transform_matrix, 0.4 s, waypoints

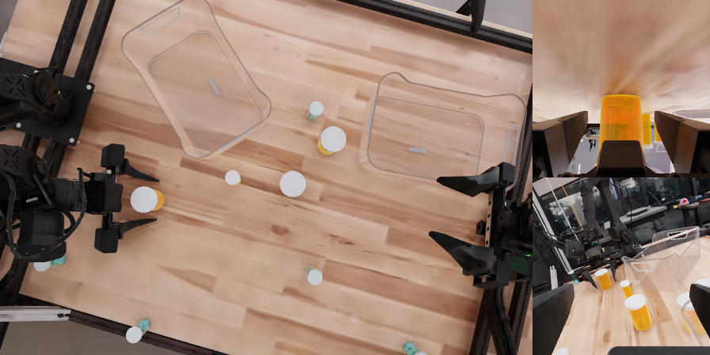R -5 -218 198, 4 100 -3, 95 -4 -32, 80. L -118 229 22, 18 -80 -58, 97 23 -1, 68. Camera -69 23 726, 7 2 -100, 27 -96 1
right matrix: 0.323 0.946 0.037 -0.005 0.014 -0.044 0.999 -0.218 0.946 -0.322 -0.027 0.198; gripper: 0.080
left matrix: -0.143 0.972 0.185 -0.118 0.559 0.233 -0.796 0.229 -0.817 -0.010 -0.576 0.022; gripper: 0.068

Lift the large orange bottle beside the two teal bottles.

right gripper: 0.068
left matrix: -0.140 0.972 0.186 -0.118 0.560 0.233 -0.795 0.229 -0.817 -0.008 -0.577 0.023; gripper: 0.000
